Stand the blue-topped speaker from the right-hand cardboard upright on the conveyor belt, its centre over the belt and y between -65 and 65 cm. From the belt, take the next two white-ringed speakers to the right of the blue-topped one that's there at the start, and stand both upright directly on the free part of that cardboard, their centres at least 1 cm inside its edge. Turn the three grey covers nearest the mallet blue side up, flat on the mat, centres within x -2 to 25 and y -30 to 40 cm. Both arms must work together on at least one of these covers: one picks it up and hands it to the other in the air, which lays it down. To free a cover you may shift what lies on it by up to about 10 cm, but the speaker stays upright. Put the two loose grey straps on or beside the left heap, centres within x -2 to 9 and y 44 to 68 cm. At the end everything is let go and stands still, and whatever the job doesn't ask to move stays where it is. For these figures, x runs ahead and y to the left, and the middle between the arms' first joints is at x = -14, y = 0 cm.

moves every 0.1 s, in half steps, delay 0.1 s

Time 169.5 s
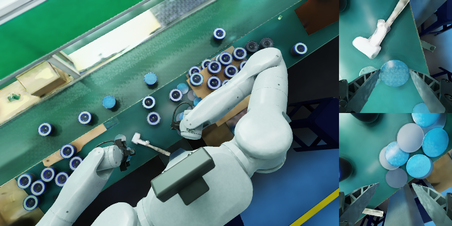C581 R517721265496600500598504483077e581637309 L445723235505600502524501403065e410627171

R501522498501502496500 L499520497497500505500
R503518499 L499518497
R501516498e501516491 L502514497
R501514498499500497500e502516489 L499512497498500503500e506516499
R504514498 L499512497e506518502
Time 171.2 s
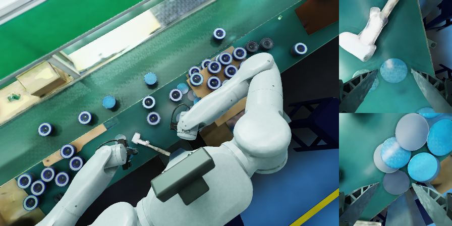C581 R517729265500600500598500481077e579642308 L444729235500600500523500403076e411633173

R506508499
R502504501500498500481
R502502501502498501481
R502502501502500501489
R500500500500500500494
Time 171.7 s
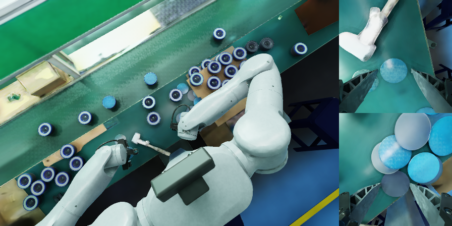C581 R517730265500600500598500481065e579643307 L444729235500600500523500403076e411633173

R500500500500500500494
R500500500501500498494
R503498492501500498504
R504496483
R504470483e507500497 L500470500500500500507
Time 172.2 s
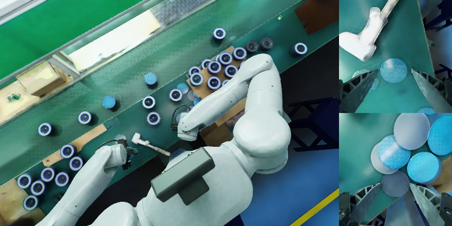C581 R518730264500600501598500481065e578643307 L444729235500600500523500403076e411632173

R503446485e508492503 L500442500500500500507
R498462492 L497456505
R497486501 L496484507
R499498504 L496498502
hold
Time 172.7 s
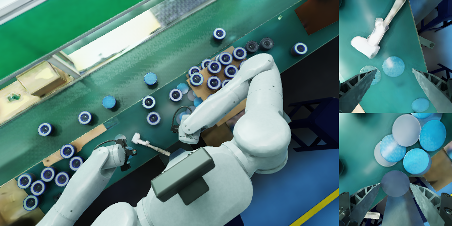C581 R518723261501600500598499481065e579642307 L445722234500600500523500403082e410629171

hold
hold
R493480503497494515500 L501480503506498487500
R488460504495488530500 L502462504510494473500
R476460518493492529500 L498458511514492471500
R461468530494494524500 L502462518514492471500
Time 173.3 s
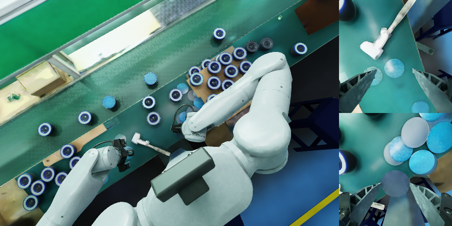C581 R515718262485599496598515488065e588637306 L447716236517598507526503403082e411623167

R451468542496492528500 L507468522513492470500
R457466544495488533500 L507470526513492470500
R471468536494488534500 L507472529514492471500
R484472528494490534500 L509474530515492469500
R495476508494490534500 L512474529514494468500
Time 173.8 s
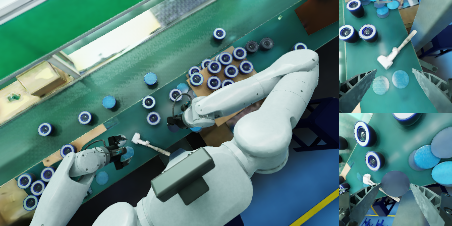C581 R504709269459590487591541497065e600627302 L451708242541589519532506405082e412616162

R500478493493490533500 L510476528513494470500
R495478490491490532500 L512476532513492470500
R484480499493490533500 L515476531514492468500
R475480510494488534500 L515476531514494468500
R469480515493488533500 L515476529514494468500
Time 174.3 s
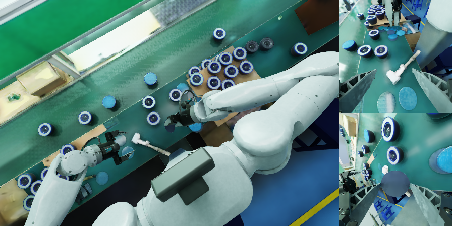C581 R498701268431568474569572504065e609619296 L456700251565568534540507409082e411617163

R465478520493488533500 L518476531514494468500
R461476520494486534500 L519478529512492467500
R459476519494486534500 L522480529512494467500
R459476516493486536500 L522482529512494467500
R458476513493486536500 L524482530512494467500
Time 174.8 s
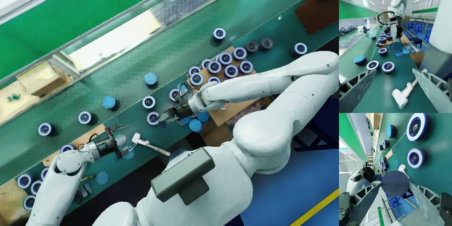C581 R488694272417541461542590505065e605623299 L460692260579540546548506412082e411623166

R455478511493486536500 L526484529512494467500
R453480503493486536500 L532488528515494467500
R452484497493486536500e451562513 L536492526515494467500
R457492486493486533500e450564508 L536500521511494469500
R464500479491490528500 L532504516508496474500
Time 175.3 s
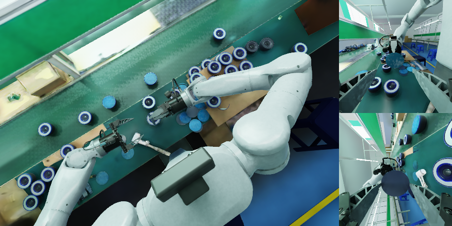C581 R478688273414513450513599504065e596633303 L467688267584513553553503415082e412632170

R470504476493490522500 L527506513507498478500
R483504486497494512500 L514504507503498488500e514530504
R493504493 L514504504e510518499
L514502507
L518500509
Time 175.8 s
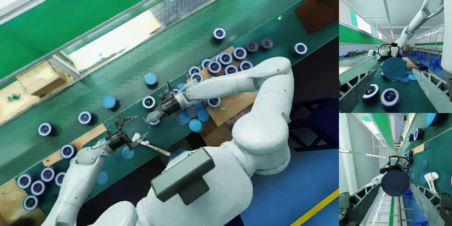C581 R473688270416501445500600501065e589641304 L471688269583501555555500417082e414639173

L514500507
L513500506
L513500506
L514500507
L509500504
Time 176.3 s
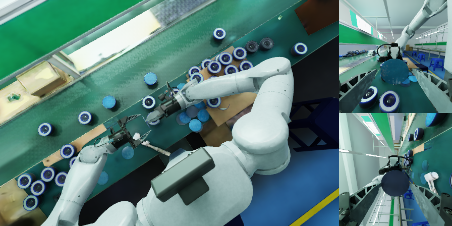C581 R473689270416501445500600501065e589641304 L474689271583501555555500417082e415641173

L506500502500502500476
L504500501500502500476
L504500501500500500486
L504500501500500500494
L503500499500500500494
